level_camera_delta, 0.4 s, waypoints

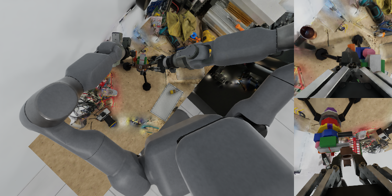R 11 823 272, -68 73 9, -12 0 -99, 24. L -72 881 376, 29 88 38, 96 -24 -17, 0. Camera 1094, 0 99 12, 100 0 0

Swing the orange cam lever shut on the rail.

R500500500500500501513 L504499500500501500500
